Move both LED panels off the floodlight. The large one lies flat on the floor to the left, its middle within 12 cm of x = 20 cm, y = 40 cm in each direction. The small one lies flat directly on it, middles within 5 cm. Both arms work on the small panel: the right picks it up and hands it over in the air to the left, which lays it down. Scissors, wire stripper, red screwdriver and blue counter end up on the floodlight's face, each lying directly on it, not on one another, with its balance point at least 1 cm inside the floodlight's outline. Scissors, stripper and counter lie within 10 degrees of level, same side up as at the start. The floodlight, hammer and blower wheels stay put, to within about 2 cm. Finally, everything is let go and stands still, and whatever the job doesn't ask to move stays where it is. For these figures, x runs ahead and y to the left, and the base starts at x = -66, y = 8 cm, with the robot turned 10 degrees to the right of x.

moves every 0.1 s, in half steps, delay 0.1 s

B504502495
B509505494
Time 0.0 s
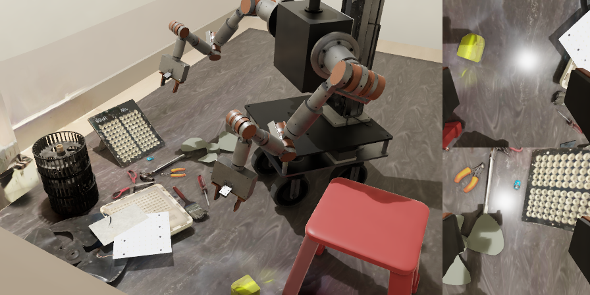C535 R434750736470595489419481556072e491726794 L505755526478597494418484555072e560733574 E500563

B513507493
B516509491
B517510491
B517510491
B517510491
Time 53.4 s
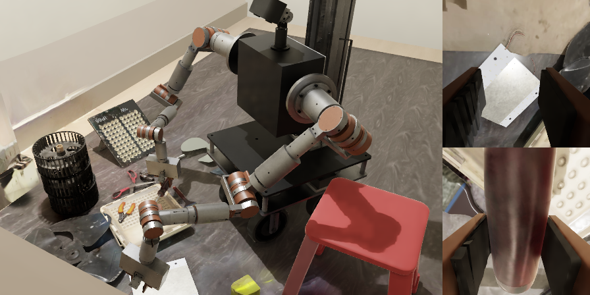C535 R435820629503599510405500530033e445751699 L435790469475596512412472539035e521731498 E500563

R423496411500542500490
R429500416498538499490
R449522439498526499490
R465542459500514500490
R482550479500506500490
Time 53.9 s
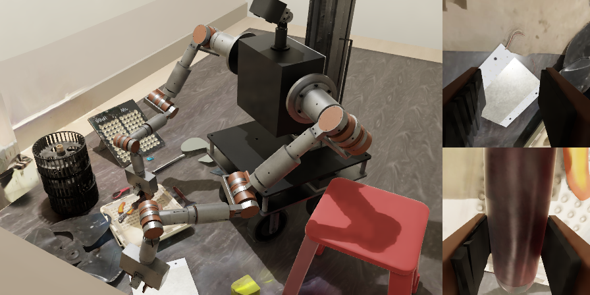C535 R417821610505600507419500559033e442746676 L436790469475596512412472539035e521731498 E500563

R494548490
R499536497
R501524498
R501512498500500500517
R502504501501500498517
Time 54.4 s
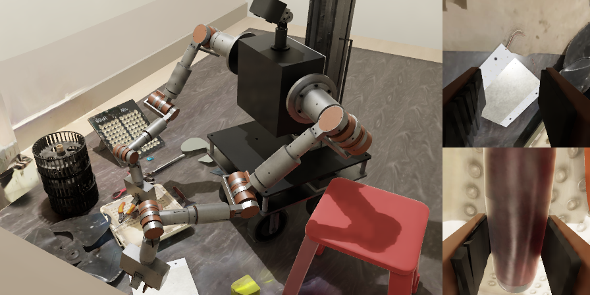C535 R415833607506600508421500561035e443745670 L436790469475596512412472539035e521731498 E500563

R500502500500502500512
hold
hold
hold
hold
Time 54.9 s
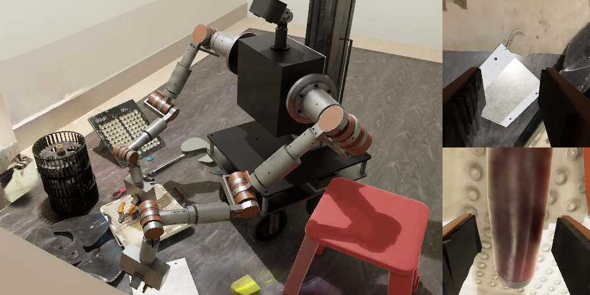C535 R415833607506600507421500561049e443745670 L436790469475596512412472539035e521731498 E500563

R498486499
R499472497
R494448499
R488426501
R466448534496508503484
R447476569495518504484
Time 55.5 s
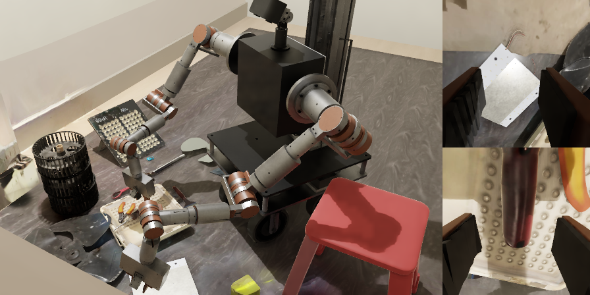C535 R415822606506600507421500561049e441744672 L436790469475596512412472539035e521731498 E500563

R432496600497522505500
R425502609496524507500
R423506617496528507500
R424506618494526506500
R427512613496524507500
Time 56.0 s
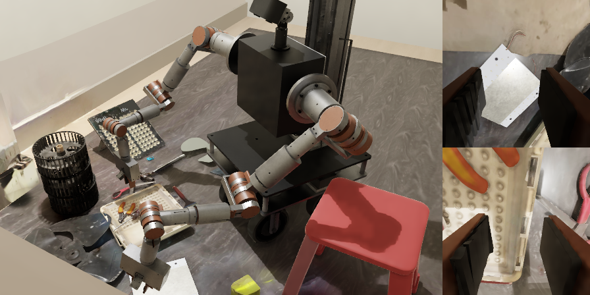C535 R394818633501600501437500578033e436747697 L436790468475596512412472539035e521731498 E500563

R430518608496524507500e507502572
R454546577498514504500e513508539
R473574549
R487558525
R495536513
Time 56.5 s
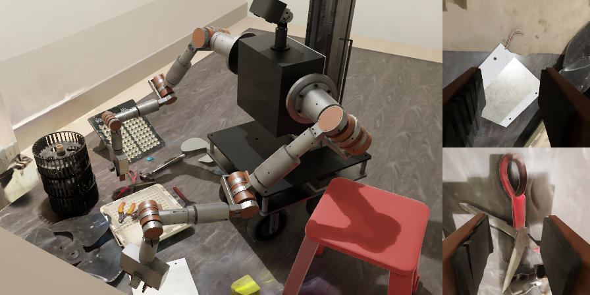C535 R380829655497600498450500586033e437747711 L435790469475596512413472540035e521731498 E500563

R497518505
R500504500
hold
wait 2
R501512498
R502522496498498499500
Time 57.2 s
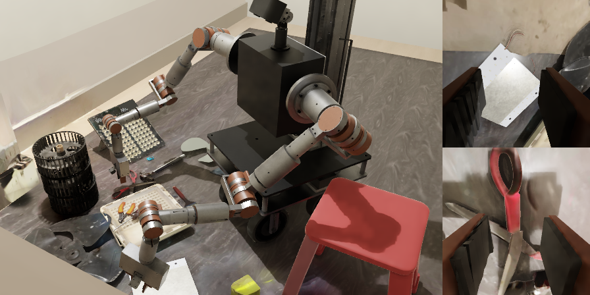C535 R380833656497600498450500586033e438748710 L435790469475596512413472540035e521731498 E500563

R503538495498496499500
R501552494500496500500
R503548495
R501540498
R498528499
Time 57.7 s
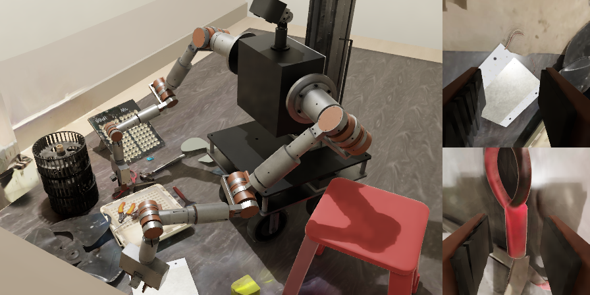C535 R380843655497600497448501585033e439749706 L435790469475596512413472540035e521731498 E500563

R501518498
R501510498
hold
hold
hold
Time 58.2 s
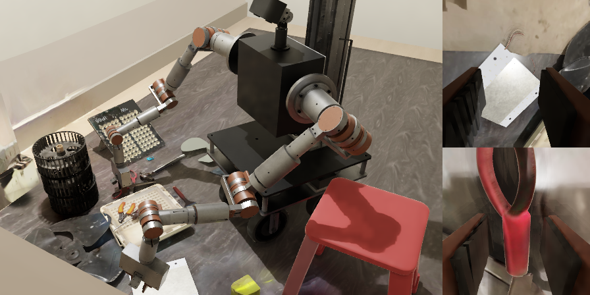C535 R380847655497600497448501585033e439749703 L435790469475596512413472540035e521731498 E500563

hold
R500502500500498500468
R500502500500498500468
R500500500500500500482
R500500500500502500482
R500500500500502500483
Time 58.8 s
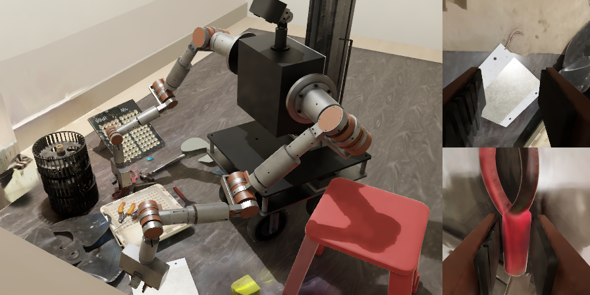C535 R380847655497600497447501585019e438749703 L435790469475596512413472540035e521731498 E500563

hold
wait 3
R498490504
R496478507
R495452504
R497430505
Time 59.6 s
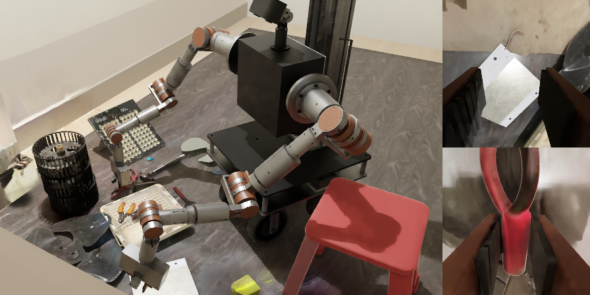C535 R380843654498600497447501585019e438749705 L435790469475596512413472539035e521731498 E500563

R501418498
R505412491
R519424469
R533438452
R551468425
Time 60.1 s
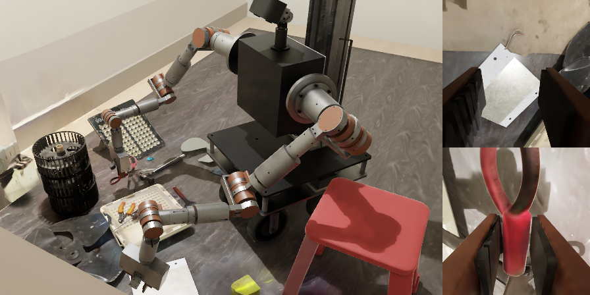C535 R383822651498600498448501585019e437747709 L435790469475596512413472540035e521731498 E500563

R566492406499502502490
R574498399
R572498400500502500490
R572496400
R573496398
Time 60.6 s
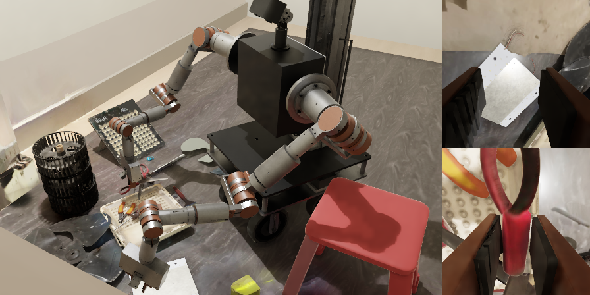C535 R401819627497600498450500587019e443751694 L435790469475596512413472540035e521731498 E500563

R573496398498502499490
R573496398e545504415
R571500402e544498417
R569504405498502499490
R549526433
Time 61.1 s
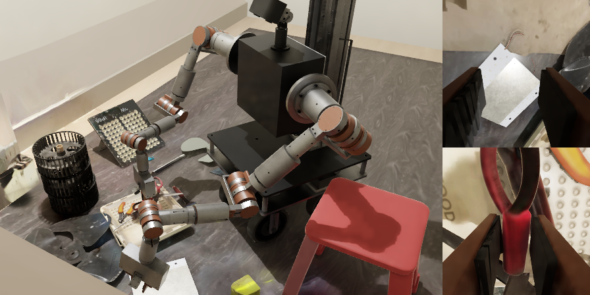C535 R420819601497600498452500588019e453751674 L435790469475596512413472540035e521731498 E500563

R532548458
R517550482
R508546493
R504534497
R502524501
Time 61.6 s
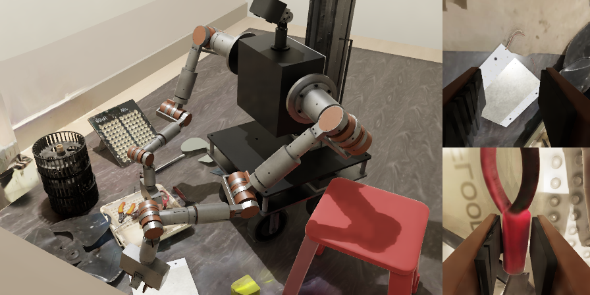C535 R426830592497600498452500588019e458750665 L436790469475596512412472539035e521731498 E500563

R500512500500500500516
R501504498500500500516
R500502500500500500509
hold
hold
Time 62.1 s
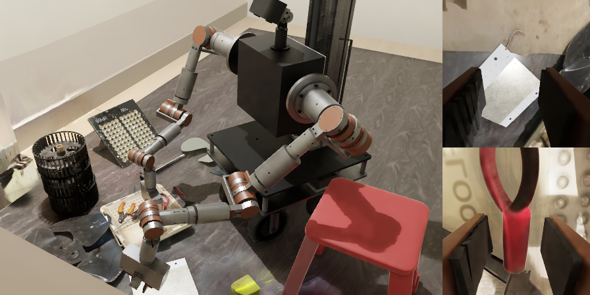C535 R426833592497600498452500588034e458750665 L436790469475596512412472539035e521731498 E500563

hold
R500486500
R500474500
R500448504
R501426507
R490450547500498500509
R482478588500496500509
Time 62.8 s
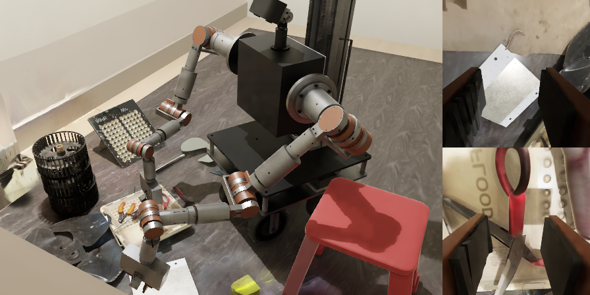C535 R427820594498600497451501587037e457751669 L436790469475596512412472539036e521731498 E500563

R478498620502496501500
R473506633502496501500
R474510641503494499500
R475510639501494498500
R472508640501496498500
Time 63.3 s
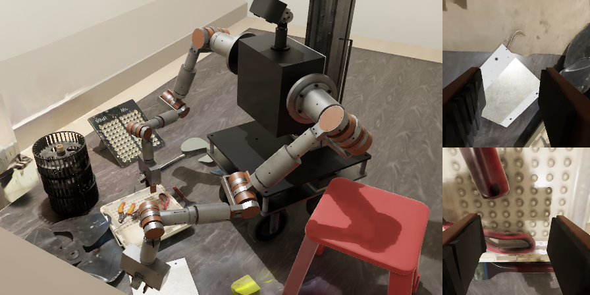C535 R421818626498600498446501584042e453756698 L436790468475596512412472539036e521731498 E500563

R474508641503496499500
R474508641503494499500e506484619
R476508641503494499500e509476617
R476508640503496499500
R476506641503496499500
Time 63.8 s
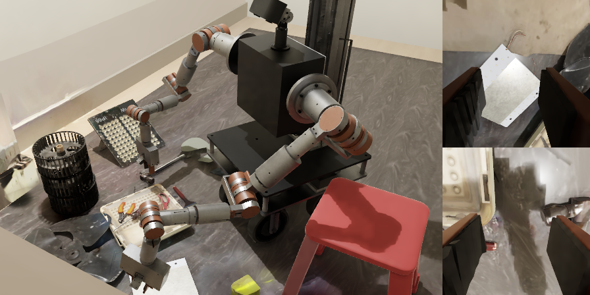C535 R414820663500600498442501581042e453751731 L436790468475596512412472539036e521731498 E500563

R476506641503496499500
R477506642503494499500
R477506642504494500500
R477508642505496498500
R479514634504496497500
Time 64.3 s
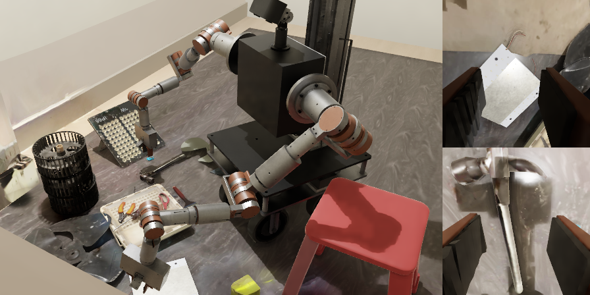C535 R406821699500600499438501578042e456737758 L436790469475596512412472539036e521731498 E500563

R482520629503496499500
R489548592
R495574559
R498558529
R500536513
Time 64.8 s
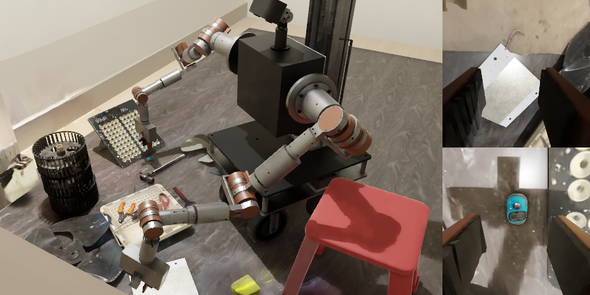C535 R401831724499600500436500577042e460731768 L435790469475596512413472539036e521731498 E500563

R500516504
R502504501
hold
hold
R503512499
R505522498
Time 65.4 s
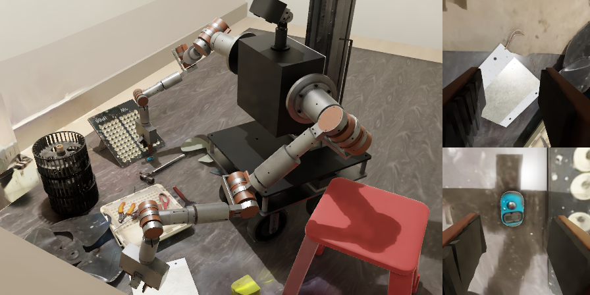C535 R402835726500600500437500577042e461732766 L435790469475596512413472540036e521731498 E500563

R507536499
R508550498
R506546497
R502540496
R498528499
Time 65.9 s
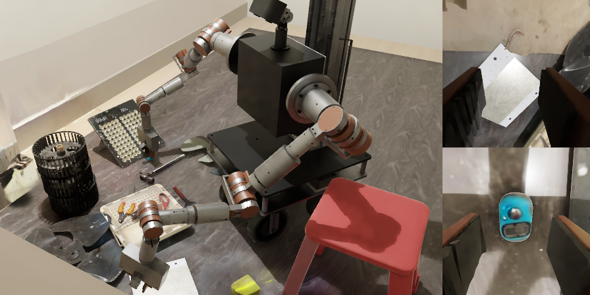C535 R403846726500600500437500577042e463737762 L435790469475596512413472540036e521731498 E500563

R501520498
R498510499
hold
hold
hold
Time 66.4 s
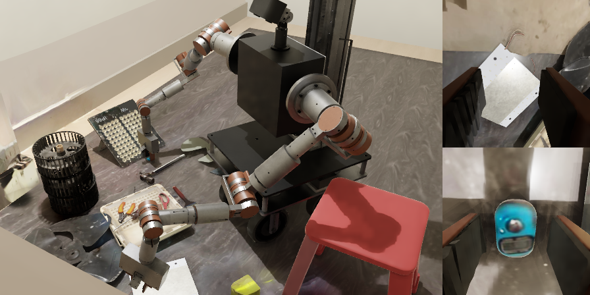C535 R403849726500600500437500578042e463740759 L435790469475596512413472540036e521731498 E500563

hold
R502500501498500499460
R500502500498500499460
R500502500500500500480
R501500498500500500481
R500500500500500500481
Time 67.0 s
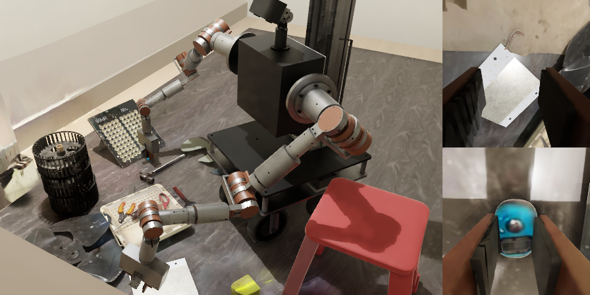C535 R403850726500600499437501577021e463739760 L435790469475596512413472540036e521731498 E500563

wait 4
R502488501
R502474501
R502448492
R503426481
R503422456
R505424432
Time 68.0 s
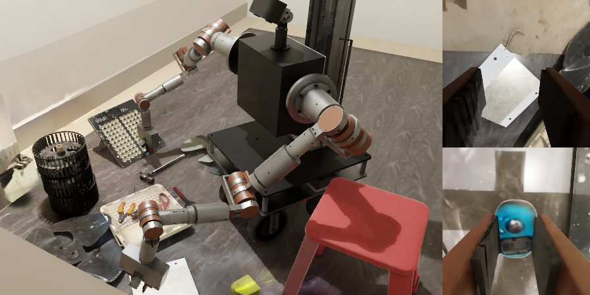C535 R405837721501600499437501577021e462735764 L435790469475596512413472540036e521731498 E500563

R504434416
R504444409
R503464393499504502490
R505482380499506502490
R507492368497506501490
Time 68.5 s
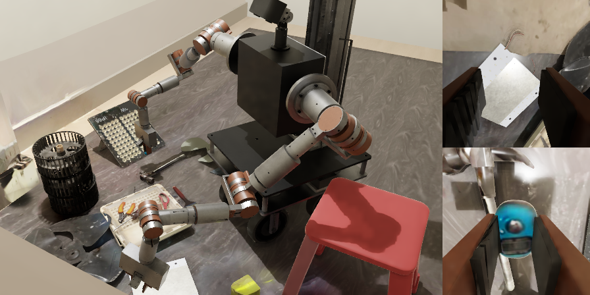C535 R406822698500600500439500579021e455738756 L435790469475596512413472540036e521731498 E500563

R507496365497506501490
R508496363497506501490
R508496363497508501490
R510496362498508499490e495542375
R512496363498506499490
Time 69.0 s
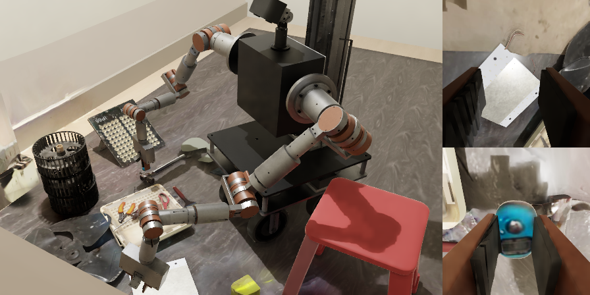C535 R409822663500600500445500583021e451751728 L435790469475596512413472540036e521731498 E500563

R511496365497506501490
R511498370499506502490
R509518398500504500490
R506538426498504499490
R505550462
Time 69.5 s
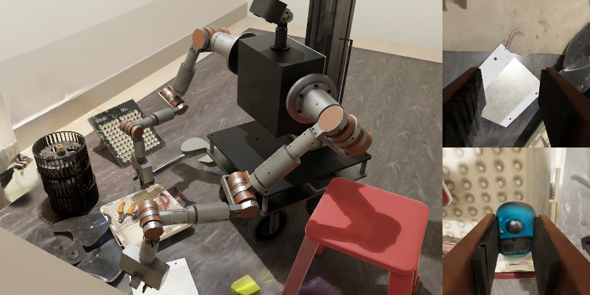C535 R412824632500600500449500586021e451755699 L436790469475596512412472539036e521731498 E500563

R504554484
R503542495
R503526499
R500514500500500500517
R500506500500500500517
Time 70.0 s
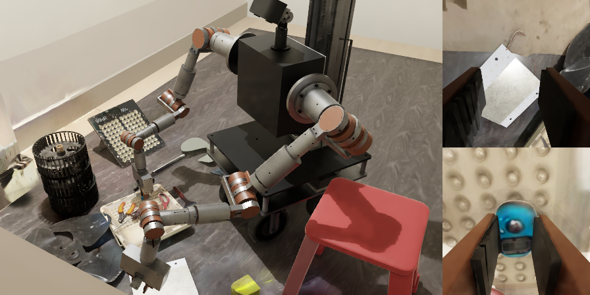C535 R412835628501600500450500587024e453756694 L436790468475596512412472539036e521731498 E500563

R500502500500500500510
hold
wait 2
R500486500
R500470500
R502440505
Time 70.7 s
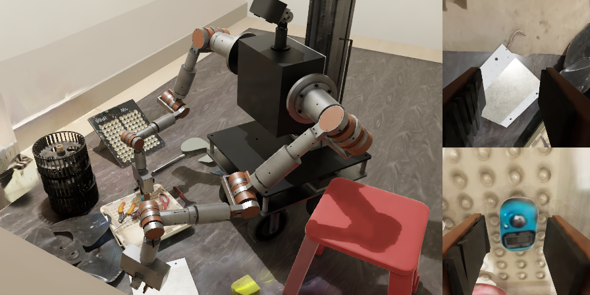C535 R413833628501600500450501586037e453756695 L436790468475596512412472539036e521731498 E500563

R504418514
R518420546
R531424576
R536438585
R535448583
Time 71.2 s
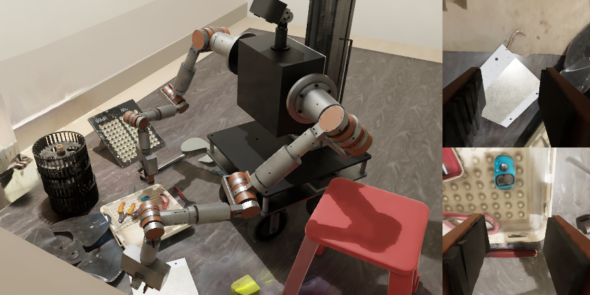C535 R419812639501600499449501586037e451756706 L436790468475596512412472539036e521731498 E500563

R524466561
R514482537
R507492517
R500500504
hold
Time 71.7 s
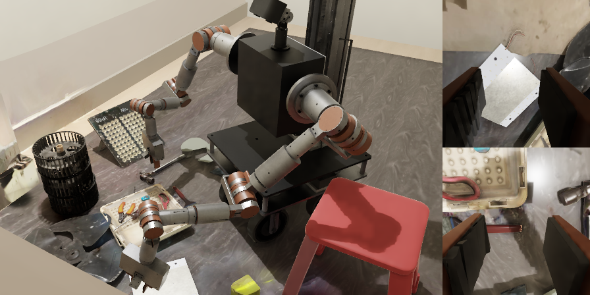C535 R423805651500600500449501586037e453755718 L436790469475596512412472539036e521731498 E500563

hold
hold
hold
hold
hold
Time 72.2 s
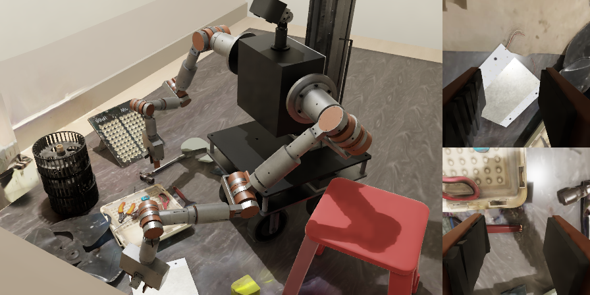C535 R423805651500600500449501586037e453755718 L436790469475596512412472539036e521731498 E500563

hold
hold
hold
hold
hold
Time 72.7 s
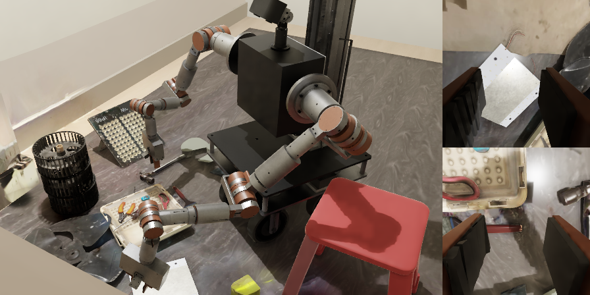C535 R423805651500600500449501586037e453755718 L436790469475596512412472539036e521731498 E500563

hold
hold
hold
hold
hold
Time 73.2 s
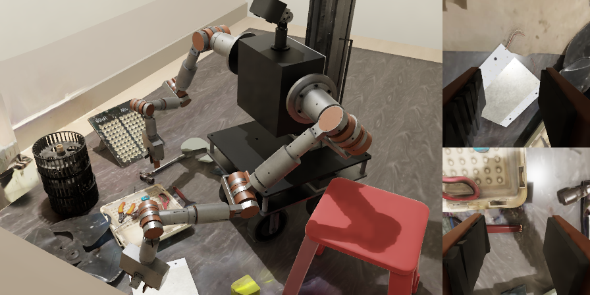C535 R423805651500600500449501586037e453755718 L436790469475596512412472539036e521731498 E500563

done
